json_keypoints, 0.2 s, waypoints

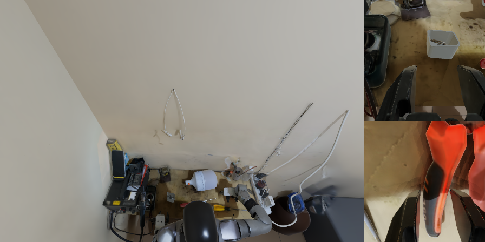R 219 -296 18, 7 -6 -100, 99 -14 8, 27. L 119 171 93, 90 -10 -43, -12 -99 0, 36. Camera -97 63 1097, 69 -1 -72, -3 -100 -1
{"right": {"points": [210.4, -288.3, 137.5, 195.2, -292.8, 16.2, 241.8, -299.4, 19.8]}, "left": {"points": [11.2, 183.5, 144.9, 115.5, 143.2, 93.2, 122.0, 198.6, 93.1]}}

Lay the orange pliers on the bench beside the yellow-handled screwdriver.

{"right": {"points": [212.4, -293.9, 139.2, 197.0, -300.1, 17.7, 247.1, -308.6, 22.5]}, "left": {"points": [11.2, 183.4, 144.9, 115.5, 143.0, 93.2, 121.9, 199.1, 93.1]}}
